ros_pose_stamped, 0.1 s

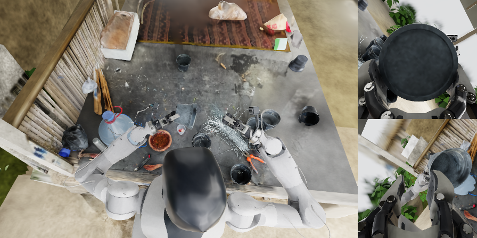R 399 -174 642, 42 89 19, 54 -8 -84, 35. L 453 54 538, 49 -85 20, -50 -9 86, 107. Camera -42 29 1415, 47 2 -88, 9 -100 2
right_pose: {position: {x: 0.3988, y: -0.1741, z: 0.6424}, orientation: {x: -0.637, y: -0.033, z: -0.366, w: 0.678}}
right_gripper: {position: 0.0352}
left_pose: {position: {x: 0.4528, y: 0.0542, z: 0.5379}, orientation: {x: 0.633, y: 0.007, z: 0.381, w: 0.674}}
left_gripper: {position: 0.1073}

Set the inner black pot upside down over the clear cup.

right_pose: {position: {x: 0.3986, y: -0.1738, z: 0.6423}, orientation: {x: -0.637, y: -0.033, z: -0.367, w: 0.677}}
right_gripper: {position: 0.0350}
left_pose: {position: {x: 0.4757, y: 0.0696, z: 0.5155}, orientation: {x: 0.662, y: -0.019, z: 0.387, w: 0.642}}
left_gripper: {position: 0.0901}
